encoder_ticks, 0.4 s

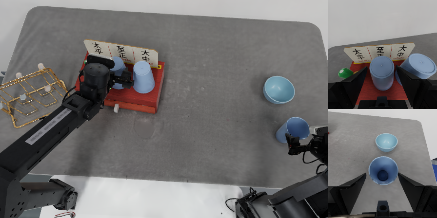R joints -58 80 50 -38 -45 -61, 250 -484 111, 70 15 -70, 20 -98 -1, 88. L joints -22 83 56 -2 -13 -5, 423 165 196, 86 -12 -49, -16 -99 -3, 77. Camera -1 -8 876, 38 0 -92, 5 -100 2
1386,2960,2612,1620,1540,1354,88,1797,2991,2685,2028,1906,1994,77

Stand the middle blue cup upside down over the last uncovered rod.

1429,2986,2583,1721,1566,1419,90,1784,2926,2666,1980,1896,1987,78
